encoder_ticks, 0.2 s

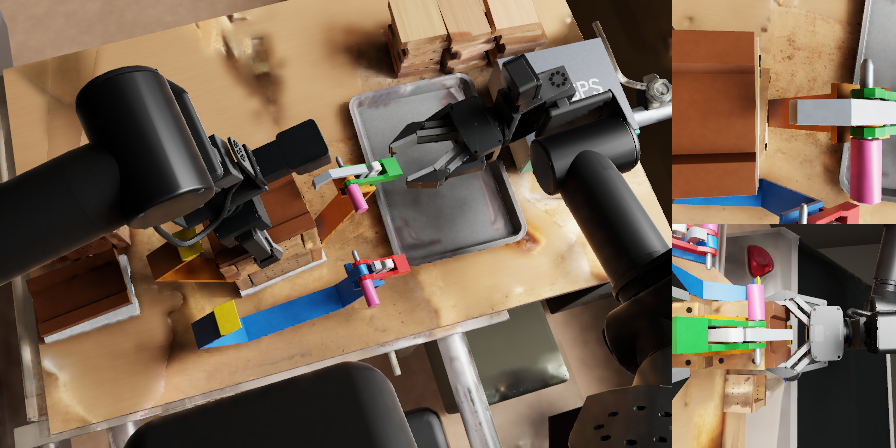R joints -25 -39 27 -60 -41 -16 97, 423 -222 144, -14 99 -9, 99 14 0, 44. L joints -80 20 -80 -103 70 86 -9, 393 -16 146, 3 -21 -98, -99 -14 0, 86. Camera 118 -40 932, 30 -8 -95, -27 -96 0
1759,1610,2351,1365,1586,1864,3157,44,1138,2271,1136,876,2848,3031,1940,86

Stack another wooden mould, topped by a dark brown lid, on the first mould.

1759,1609,2353,1365,1584,1863,3156,44,1137,2271,1138,875,2848,3030,1940,44
